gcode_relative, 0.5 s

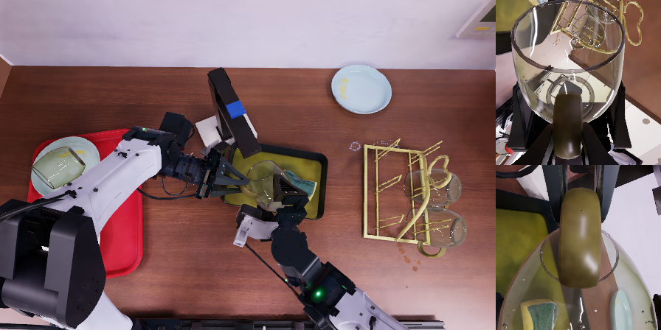R 301 -45 140, 90 26 -35, 42 -31 85, 92. L 316 16 157, -21 -95 -25, 42 -32 85, 17. Camera 149 -1 707, 36 1 -93, 2 -100 0

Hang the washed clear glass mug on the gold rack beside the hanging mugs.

T1 G91 G1 X0.5 Y-0.5 Z0.8 A-0.1 B-0.1 C-0.1 S50.3
T2 G91 G1 X0.5 Y-0.4 Z0.3 A-0.2 B0.4 C-0.1 S66.4
